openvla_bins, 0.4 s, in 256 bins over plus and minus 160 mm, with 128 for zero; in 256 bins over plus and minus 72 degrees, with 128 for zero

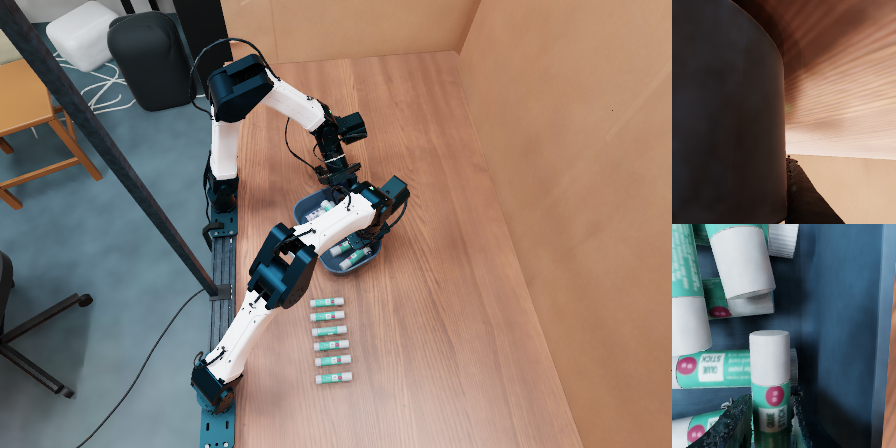R 63 38 1118, -8 31 95, 87 -44 21, 18. L 41 -63 1164, 35 91 23, 82 -42 39, 4. Camera 1034, -1 -50 -87

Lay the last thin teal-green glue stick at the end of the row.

123 134 82 127 136 143 37 128 128 128 128 128 128 0
